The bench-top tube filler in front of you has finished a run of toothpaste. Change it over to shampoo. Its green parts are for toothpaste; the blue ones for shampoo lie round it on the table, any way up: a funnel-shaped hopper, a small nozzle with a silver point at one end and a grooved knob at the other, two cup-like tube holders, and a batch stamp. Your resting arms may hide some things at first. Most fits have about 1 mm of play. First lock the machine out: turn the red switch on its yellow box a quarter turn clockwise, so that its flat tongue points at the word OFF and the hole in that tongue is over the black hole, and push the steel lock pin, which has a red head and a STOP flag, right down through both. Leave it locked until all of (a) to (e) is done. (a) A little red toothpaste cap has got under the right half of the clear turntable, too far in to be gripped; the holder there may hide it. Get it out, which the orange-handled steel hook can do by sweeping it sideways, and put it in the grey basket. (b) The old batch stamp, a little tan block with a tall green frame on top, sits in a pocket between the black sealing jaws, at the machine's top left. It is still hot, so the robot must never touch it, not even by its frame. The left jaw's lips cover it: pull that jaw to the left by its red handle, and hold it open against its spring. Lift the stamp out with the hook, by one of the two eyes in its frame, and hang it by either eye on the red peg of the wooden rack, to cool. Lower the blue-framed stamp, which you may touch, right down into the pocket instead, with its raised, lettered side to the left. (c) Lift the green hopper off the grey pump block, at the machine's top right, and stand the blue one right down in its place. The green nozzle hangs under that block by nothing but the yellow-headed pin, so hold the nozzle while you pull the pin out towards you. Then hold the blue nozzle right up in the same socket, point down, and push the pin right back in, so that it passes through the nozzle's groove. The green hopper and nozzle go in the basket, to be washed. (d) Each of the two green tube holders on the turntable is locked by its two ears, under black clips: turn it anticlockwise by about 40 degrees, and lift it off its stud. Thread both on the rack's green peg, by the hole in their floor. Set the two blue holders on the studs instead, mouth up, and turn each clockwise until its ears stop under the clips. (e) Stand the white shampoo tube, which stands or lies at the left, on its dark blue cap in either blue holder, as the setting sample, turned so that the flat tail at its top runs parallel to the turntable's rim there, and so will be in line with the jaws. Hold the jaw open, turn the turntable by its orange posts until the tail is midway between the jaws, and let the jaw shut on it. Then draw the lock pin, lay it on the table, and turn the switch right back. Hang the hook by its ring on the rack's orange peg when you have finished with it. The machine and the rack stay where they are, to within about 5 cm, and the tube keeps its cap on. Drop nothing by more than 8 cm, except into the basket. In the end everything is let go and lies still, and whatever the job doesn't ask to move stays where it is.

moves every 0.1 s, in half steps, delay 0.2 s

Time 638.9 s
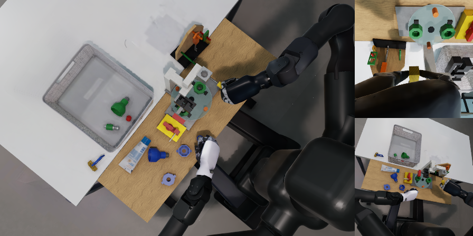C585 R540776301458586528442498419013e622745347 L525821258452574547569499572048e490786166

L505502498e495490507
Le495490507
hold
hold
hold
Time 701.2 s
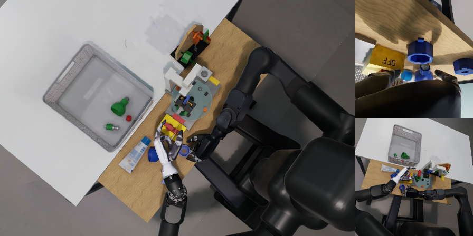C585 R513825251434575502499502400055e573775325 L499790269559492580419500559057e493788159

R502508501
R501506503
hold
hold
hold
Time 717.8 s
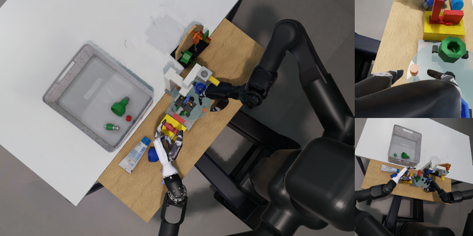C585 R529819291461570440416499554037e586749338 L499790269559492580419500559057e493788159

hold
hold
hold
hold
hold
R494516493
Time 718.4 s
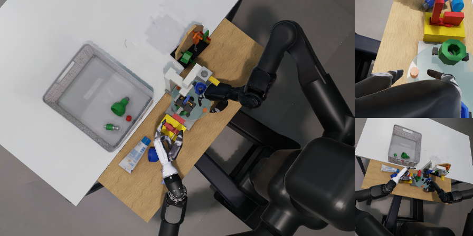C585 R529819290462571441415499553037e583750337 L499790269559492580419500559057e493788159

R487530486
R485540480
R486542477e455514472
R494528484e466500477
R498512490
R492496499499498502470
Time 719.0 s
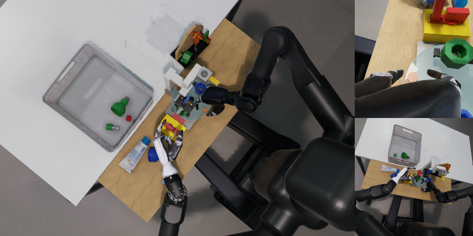C585 R527826287463571441415500553037e579753334 L499790269559492580419500559057e493788159

R495498502499500502470
R497500501499500502494
R499500502499500502506
hold
hold
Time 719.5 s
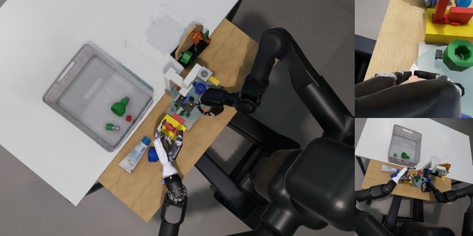C585 R526826286462571440415499553002e578753333 L499790269559492580419500559057e493788159

hold
R514500519
R525500539
R525500559e529464519
R517498566e524456515
R506496568
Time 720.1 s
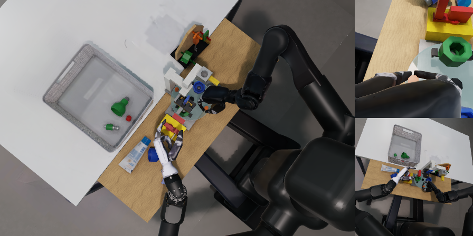C585 R529826291462569439415499552002e581750335 L499790269559492580419500559057e493788159

R496494566
R487496566
R480496561
R484494543e501480498
R482494531e493482495
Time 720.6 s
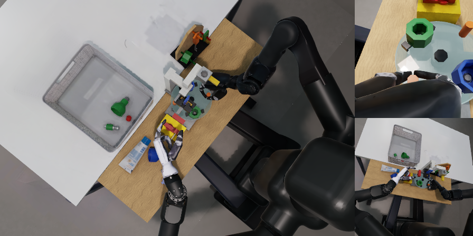C585 R529826304463570439415501552002e586745338 L499790269559492580419500559057e493788159

R479494524
R477496523
R480496515
R486498512
R487498510
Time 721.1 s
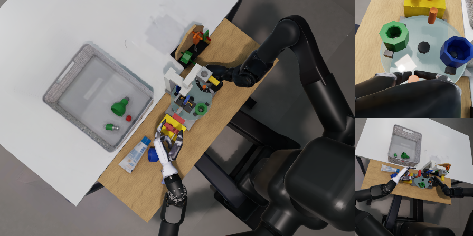C585 R525826310462571440415499552002e586743338 L499790269559492580419500559057e493788159

R484498511
R484498511
R485498509
R491498505
R495498502
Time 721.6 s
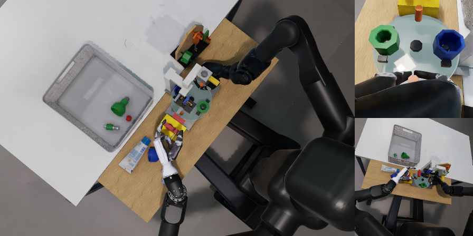C585 R523826312462571440415499552002e585742337 L499790269559492580419500559057e493788159

R496498500
R496498500
R496498500
hold
hold
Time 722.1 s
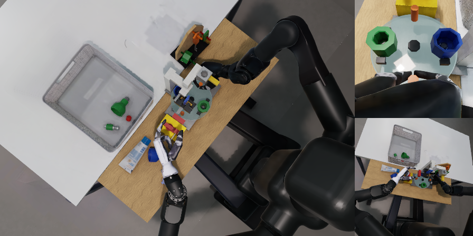C585 R522826312462571440415499553002e585742337 L499790269559492580419500559057e493788159

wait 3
R500500500500500500533
R500500500500500500533
R502500501500498500517
R503500499500498500505
hold
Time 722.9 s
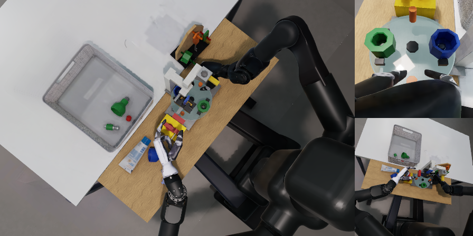C585 R522825312462571440415499553029e585742337 L499790269559492580419500559058e493788159

hold
hold
R502472501
R504442502500502500500
R517442481509502495529
R527458462517502492529
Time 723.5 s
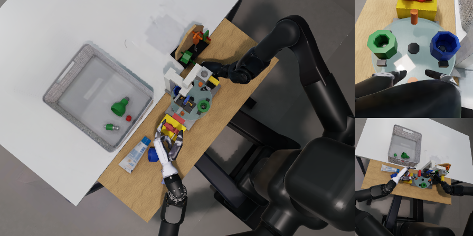C585 R522821312462570440415500553029e585739336 L499790269559492580419500559058e493788159

R530474445517498490514
R519486456511496494505e459464465
R509494458509496493500e448470458
R505500463513496490500
R502500460512494492500
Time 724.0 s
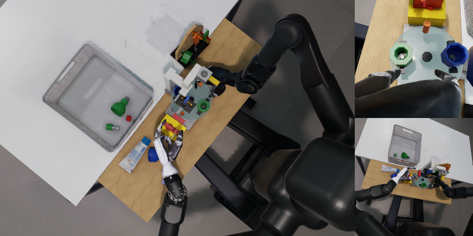C585 R528815305465579450417498555055e580730331 L499790269559492580419500559058e493788159

R503500467509496493500
R506502472507496494500e459482458
R505502478507496494500e462480457
R502500479507498494500
R501498478506498496500
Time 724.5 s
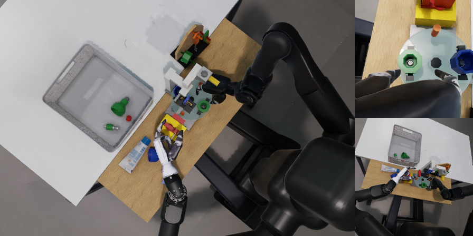C585 R529816298470584455416499554055e572726324 L499790269559492580419500559058e493788159

R504502480506498496500
R505502485503498497500
R504502491e484492478
Re488492482
hold
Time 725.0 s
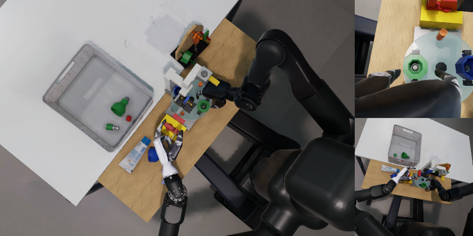C585 R529816295472586457415499553055e567725319 L499790269559492580419500559058e493788159

hold
hold
hold
hold
hold
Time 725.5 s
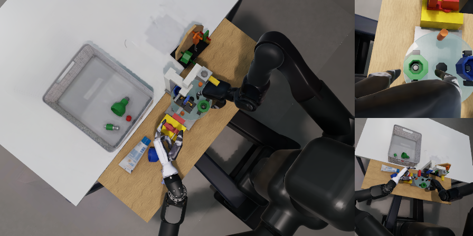C585 R529816295473586458415499553055e566725317 L499790269559492580419500559058e493788159

hold
R496518498
R492534494
R488544493500498500500
R491546490
R494530493
R500518500
R502510505503500499460
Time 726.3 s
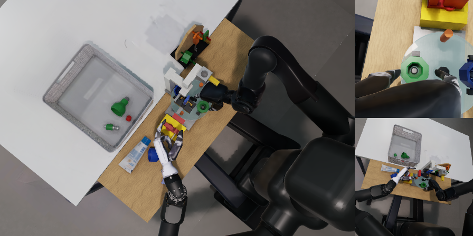C585 R527822292472586457414498552055e563730316 L499790269559492580419500559058e493788159

R499504502503498499460
R497502503502500501460
R497502503502500501460
R497502503500500500460
R498500506502484501490
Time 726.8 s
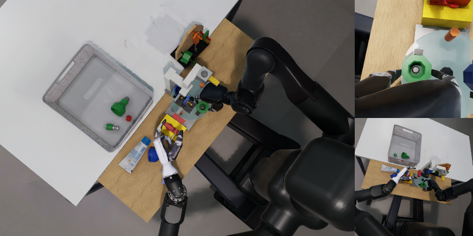C585 R527823293473586457414499552046e563731316 L499790269559492580419500559058e493788159

R497500507502468501490
R499498513502464501490
R499498513500464500490e534496537
R501500513501464498490e537500540
R501500513500466500490
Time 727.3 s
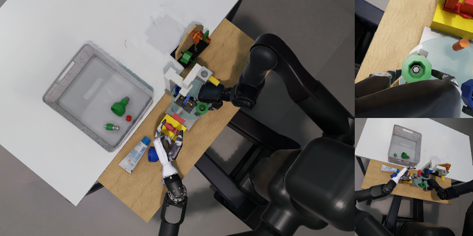C585 R527823292486587452403498526046e565730319 L499790269559492580419500559058e493788159

R501500513500466500490
R502500512500466500490
R502500512500464500490e538512538
R502502510501464498490e543520542
R503488514496486498490
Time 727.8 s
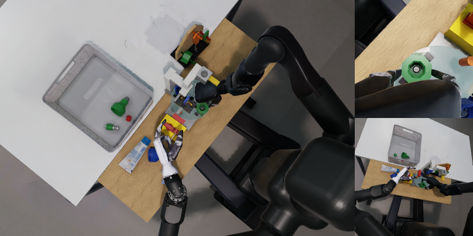C585 R527823292504588452401498489046e571729324 L499790269559492580419500559058e493788159

R503474508
R500464504
R499460502e533482519
R500472500e529492519
R499484502
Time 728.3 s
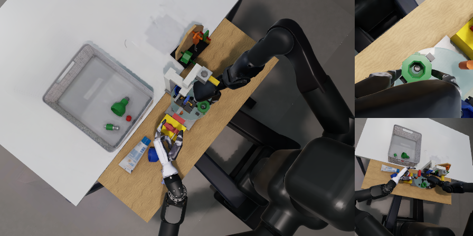C585 R527819293509587451402501483045e577729329 L499790269559492580419500559058e493788159

R504496502
hold
hold
hold
hold
hold
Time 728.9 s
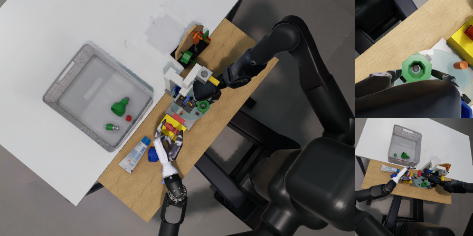C585 R527817294508587451401499483045e581728331 L499790269559492580419500559058e493788159

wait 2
R527498507499492513490
R557496514496484524490
R559502519493492517490
R562500522492496518490e589534551
R564490519495490531490e607542555
R564494523494498534490
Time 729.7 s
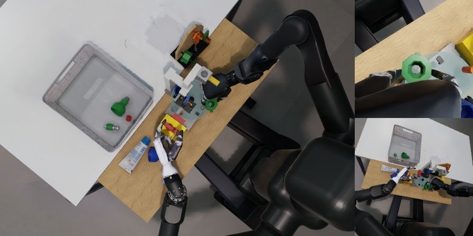C585 R536815295500587451406483470045e591731337 L499790269559492580419500559058e493788159

R557500520497502533490
R535500509500504535490
R519500502502506536490e553558519
R503496503505508533490e542556514
R493494510506510531490
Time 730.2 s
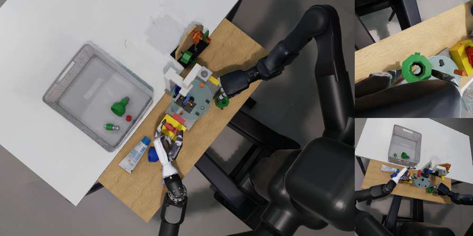C585 R545812297472583452419452465045e607740345 L499790269559492580419500559058e493788159

R485488524513510532490
R481482533515510530490
R481476544517510531490e571550507
R484476556518512529490
R491488570517518527490
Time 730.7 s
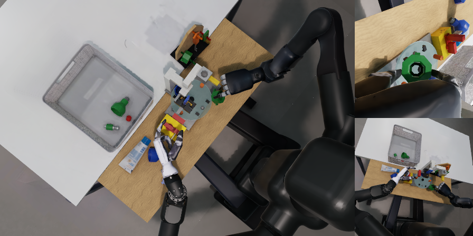C585 R540805302444575464436434461045e616751347 L499790269559492580419500559058e493788159

R491492570519518528490
R490502563518520525490
R490514559516520522490
R489532550513524521490
R487542540514526519490e540634454
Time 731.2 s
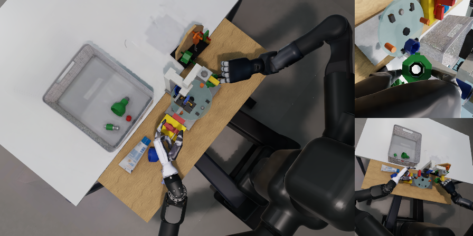C585 R535798317421560486451426454045e631768345 L499790269559492580419500559058e493788159

R489562526510528513490
R489578515509530508490
R490574502508528506490e512636416
R493566495503524503490
R497560488499518502490
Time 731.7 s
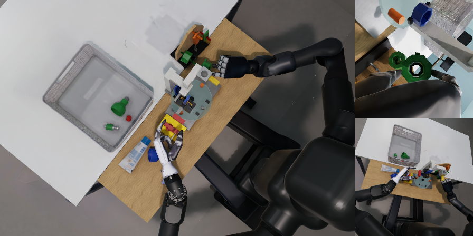C585 R530805326413547517451428451045e637794334 L499790269559492580419500559058e493788159

R495544491499514502490
R492528499497508501490
R488518502500504500490
R487510505e493534466
R486506507502504501490e492538462
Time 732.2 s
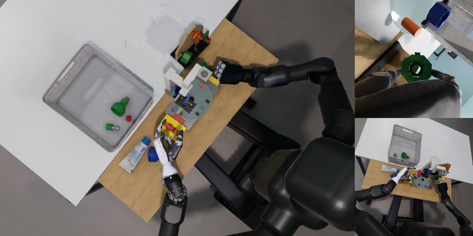C585 R529815326415546527447429454045e637808323 L499790269559492580419500559058e493788159

R487512505497506501490
R487520499
R492510499
R495504496e496514483
R498502495e499514482
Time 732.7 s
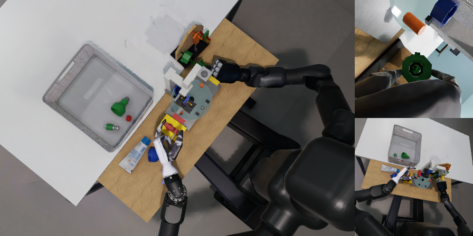C585 R527816328416545530445429455045e635813319 L499790269559492580419500559058e493788159

R498504495
R499508493
R500504496
hold
hold
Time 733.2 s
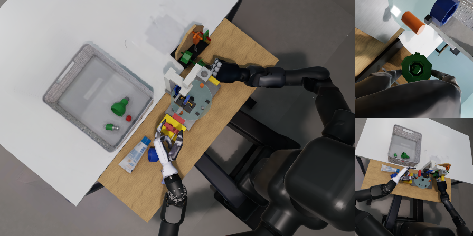C585 R526815328416545530446429455045e635814317 L499790269559492580419500559058e493788159

hold
hold
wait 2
R498500504
R497502507
R492504509e492518479
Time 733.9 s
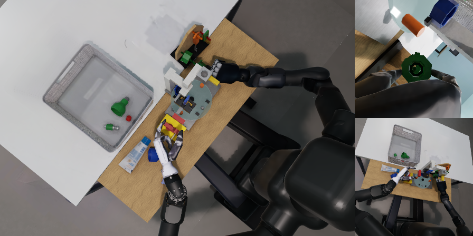C585 R526816328416545529446429455045e634815316 L499790269559492580419500559058e493788159

R489502510e488522473
R487502510
R491504507
R494500504
R497498501e496508489
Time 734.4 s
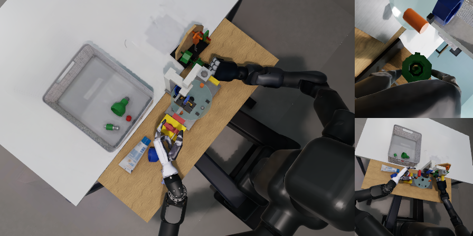C585 R525817330416546529446429455045e632817314 L499790269559492580419500559058e493788159

Re496508489
hold
hold
hold
hold
